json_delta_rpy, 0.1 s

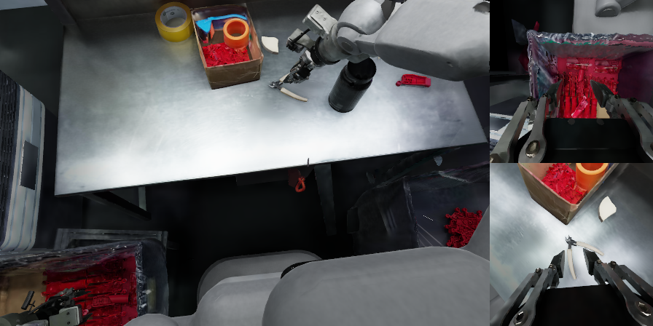R 593 -91 72, 24 33 -91, 80 -60 0, 38. L 49 511 -88, 14 -28 -95, -99 -6 -12, 56. Camera 112 81 849, 30 -3 -95, -10 -100 0

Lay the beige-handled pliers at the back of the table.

{"right": {"position": {"x": -2.8, "y": -0.5, "z": 0.0}, "rotation": {"roll": -0.1, "pitch": 0.3, "yaw": 0.3}}}
